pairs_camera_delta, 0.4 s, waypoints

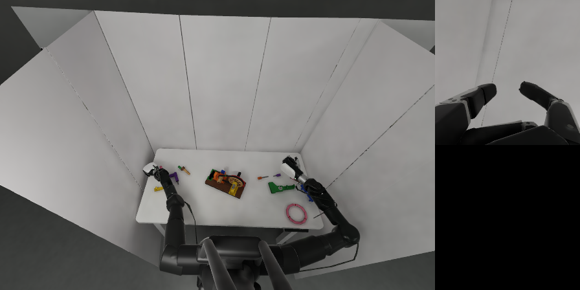R 461 76 1112, 46 -70 55, -86 -18 48, 26, tips -8 126 177, -6 174 177, -9 119 109, -35 125 113, -59 129 105. L -447 214 1359, 6 58 82, -67 -58 46, 34, tips 8 121 181, 8 178 179, 12 121 112, 39 124 115, 64 129 106. Camera 1200, 1 -64 -77

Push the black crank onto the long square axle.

R: position x=+0 y=+0 z=+0 grip=+3 thumb thumb_x=+0 thumb_y=+0 thumb_z=+0 index index_x=+0 index_y=+0 index_z=+0 middle middle_x=+0 middle_y=+0 middle_z=+0 ring ring_x=+0 ring_y=+0 ring_z=+0 | L: position x=+0 y=+4 z=+3 rotation rx=-0.3 ry=-0.2 rz=-0.2 grip=-12 thumb thumb_x=-1 thumb_y=+4 thumb_z=-1 index index_x=+0 index_y=-4 index_z=-1
